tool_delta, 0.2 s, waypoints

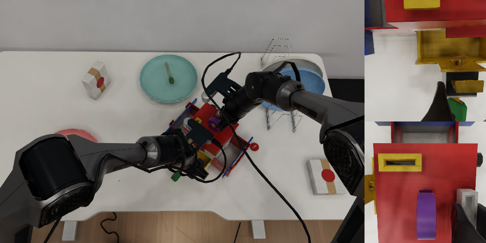R 135 713 371, -20 97 15, 62 0 78, 15. L 28 766 255, 13 98 17, 78 1 -63, 50. Camera 854, 2 90 44, 100 -2 0

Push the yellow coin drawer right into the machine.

R500500500500500500485 L481495477491499498500
